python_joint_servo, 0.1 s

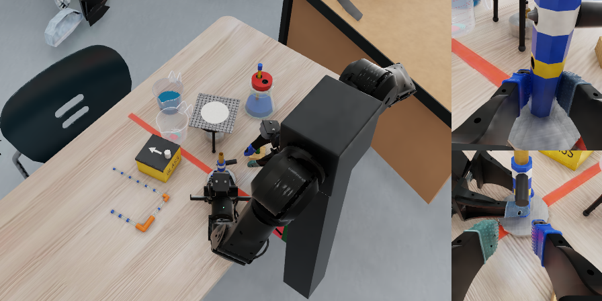R joints 2 52 -59 98 27 2 11, 211 -66 99, 54 68 -50, 79 -62 0, 29. L joints -18 -18 69 36 -25 -9 -50, 263 -8 37, 61 -77 -19, -78 -62 0, 23. Camera -186 544 1206, 35 -44 -83, -78 -63 1
right.servo_j([0.041, 0.909, -1.036, 1.711, 0.473, 0.033, 0.188])
right.gripper.move(0.029)
left.servo_j([-0.312, -0.313, 1.203, 0.634, -0.436, -0.162, -0.876])
left.gripper.move(0.023)

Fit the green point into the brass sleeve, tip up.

right.servo_j([-0.082, 0.948, -1.035, 1.617, 0.465, -0.026, 0.414])
right.gripper.move(0.030)
left.servo_j([-0.310, -0.317, 1.201, 0.628, -0.440, -0.160, -0.853])
left.gripper.move(0.000)
